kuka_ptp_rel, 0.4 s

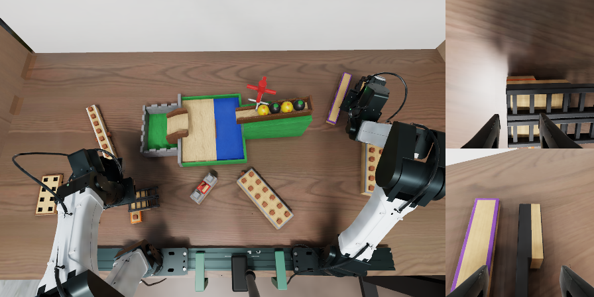R joints -15 125 66 29 7 4, 527 -422 56, 78 -36 -51, -41 -91 1, 49. L joints 25 70 37 -48 2 15, 187 334 78, 16 3 -99, 19 -98 0, 29. Camera 60 37 806, 34 2 -94, 0 -100 -2

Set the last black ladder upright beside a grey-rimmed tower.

R: PTP_REL {A1 0.03, A2 -0.09, A3 -0.15, A4 0.04, A5 0.06, A6 0.05}
R: GRIP(50.4)
L: GRIP(27.8)
